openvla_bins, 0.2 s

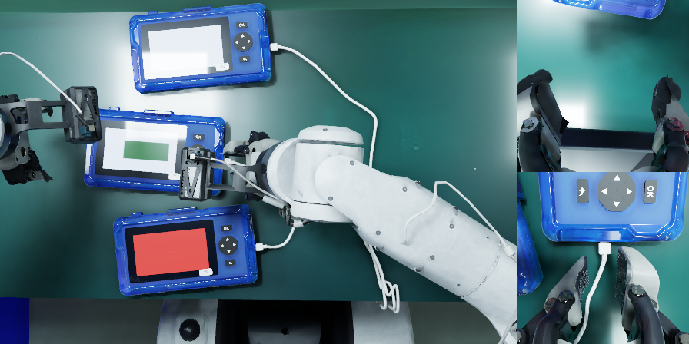R -32 -12 850, -46 -6 89, 6 -100 -3, 25. L -307 -39 786, 5 3 100, 15 99 -4, 81. Camera 874, -4 -2 -100

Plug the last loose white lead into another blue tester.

135 128 107 128 128 128 55 128 128 128 128 128 128 169
